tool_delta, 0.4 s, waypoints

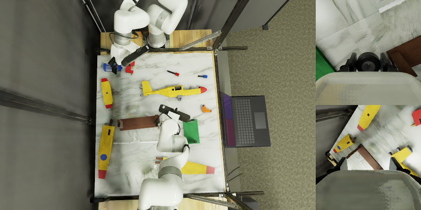R -190 1018 371, -17 85 -50, 59 49 64, 89. L 56 1218 62, -1 100 0, -92 -1 38, 44. Camera 1284, 0 98 17, 100 0 0

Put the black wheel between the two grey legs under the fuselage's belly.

L345482491501500450456
